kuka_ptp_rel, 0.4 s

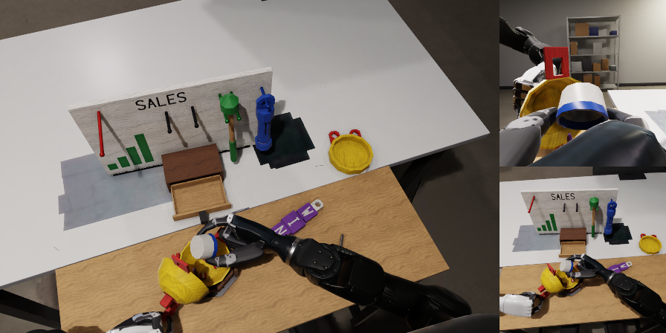R joints -33 -17 45 -4 33 20 -8, 405 92 128, -11 98 18, 99 11 -3, 44, tips -31 78 171, -33 141 178, -32 98 117, -52 101 114, -69 103 109. L joints -31 66 -56 -9 119 -5 57, 320 190 53, 61 -58 -54, -69 -72 1, 7, tips -7 95 171, -7 128 182, 6 98 122, 25 101 123, 44 103 122. Camera 141 72 862, 48 -13 -87, -25 -97 0

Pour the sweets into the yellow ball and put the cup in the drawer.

R: PTP_REL {A1 -2.02, A2 -0.95, A3 -0.65, A4 -1.32, A5 1.54, A6 2.19, A7 -0.09}
R: GRIP(0.0)
L: GRIP(0.0)
